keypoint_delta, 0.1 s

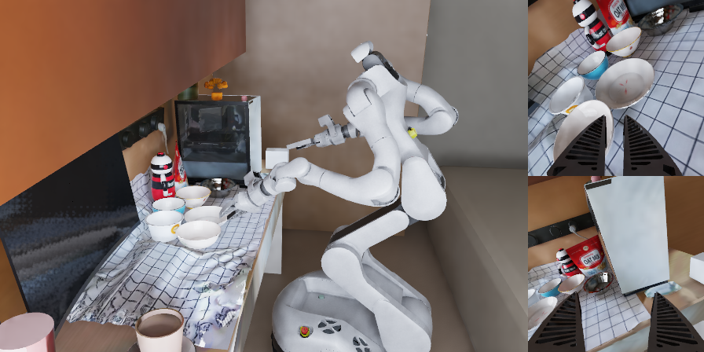R 136 621 2086, -89 37 27, 39 28 88, 119. L -144 752 1627, -63 64 45, 77 44 46, 29. Base. Camera 850, 0 34 94, 100 0 0

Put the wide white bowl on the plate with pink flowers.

L486520503503502502496498497 B500500500
